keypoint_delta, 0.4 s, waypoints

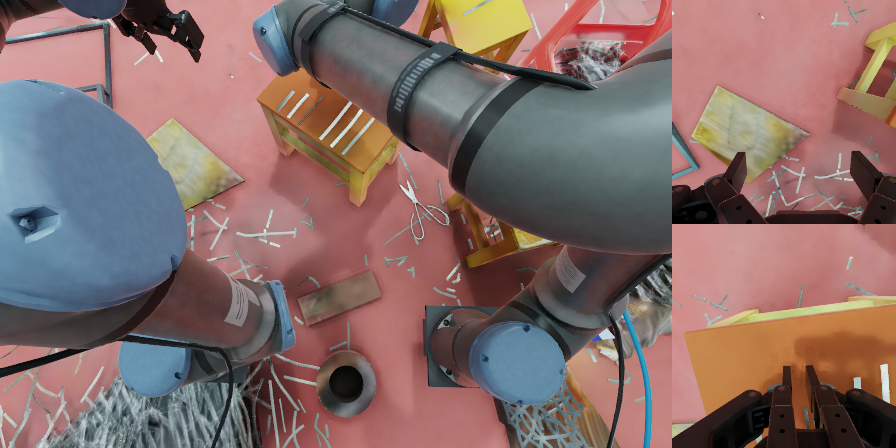R -10 631 502, 0 100 1, 73 0 -69, 15. L -326 569 482, 0 100 0, 98 0 -20, 87. Camera 940, -2 97 23, 100 2 0

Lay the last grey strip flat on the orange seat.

R679503633506500498493499498 L500500500504501499495501501
